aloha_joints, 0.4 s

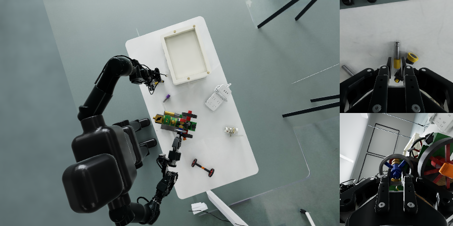R joints 16 -18 40 77 102 -12 -31, 367 -5 197, 52 86 1, 23 -13 -96, 24. L joints -86 39 62 -84 43 -11 -2, 303 372 55, 11 -3 -99, 10 100 -2, 20. Camera 334 84 1414, 1 4 -100, 95 -32 0
[-1.498, 0.685, 1.089, -1.460, 0.759, -0.196, -0.040, 0.23, 0.275, -0.311, 0.692, 1.336, 1.784, -0.206, -0.543, 0.27]

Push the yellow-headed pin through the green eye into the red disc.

[-1.443, 0.653, 1.075, -1.405, 0.744, -0.192, -0.053, 0.24, 0.275, -0.311, 0.692, 1.336, 1.784, -0.206, -0.543, 0.23]
